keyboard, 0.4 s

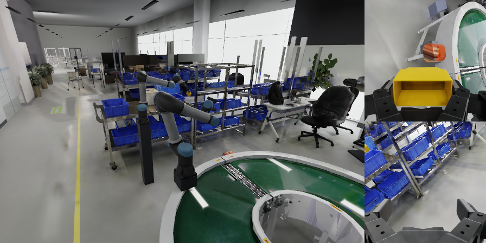R 262 543 1723, 17 40 90, 89 34 -32, 84. L 80 546 2369, 57 70 -43, 23 -64 -74, 60. Camera 1084, 0 37 93, 100 0 0

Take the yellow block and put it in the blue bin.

L> d5 f10 w118 i8 q3 j3 x40
